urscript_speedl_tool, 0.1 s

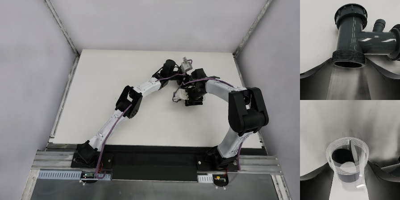R 258 820 465, -20 96 18, -14 -21 97, 52. L 252 815 611, 95 23 19, 20 -5 -98, 58. Camera 846, 0 87 49, 100 0 0

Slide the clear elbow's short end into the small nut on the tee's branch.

speedl(in_tool([0.001, 0.028, 0.005, 0.00, 0.00, 0.00]), a=5) # right
rq_move(225) # right
speedl(in_tool([0.000, 0.000, 0.000, 0.00, 0.00, 0.00]), a=5) # left
rq_move(205) # left
